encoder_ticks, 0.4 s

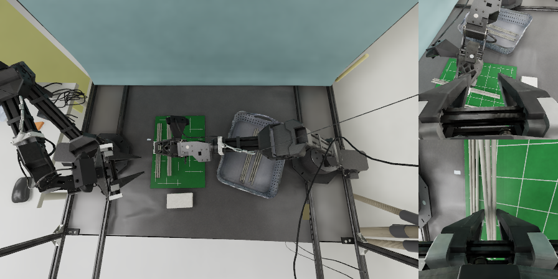R joints 4 48 -32 -19 52 96, 32 171 62, 23 42 -88, 12 -91 -40, 18. L joints -60 -38 47 64 78 -86, -74 211 269, 31 -83 -47, -95 -28 -12, 39. Camera -141 -5 809, 27 1 -96, 2 -100 0
2099,2598,1680,1829,2640,3143,18,1365,1621,2578,2776,2930,1071,39

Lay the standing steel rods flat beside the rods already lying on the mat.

2067,2611,1667,1966,2603,3058,11,1365,1621,2578,2777,2930,1071,40
